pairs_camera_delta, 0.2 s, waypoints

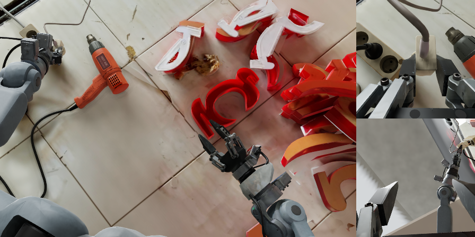R 73 29 1126, -65 -73 22, -36 55 75, 69. L -392 -231 1429, 9 -43 90, 99 12 -4, 21. Camera 1451, 0 -27 -96

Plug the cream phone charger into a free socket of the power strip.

R: position x=+0 y=+0 z=+0 rotation rx=+0.0 ry=-0.3 rz=-0.3 grip=+1 | L: position x=-45 y=-10 z=+18 rotation rx=-0.1 ry=+0.0 rz=+0.1 grip=-21
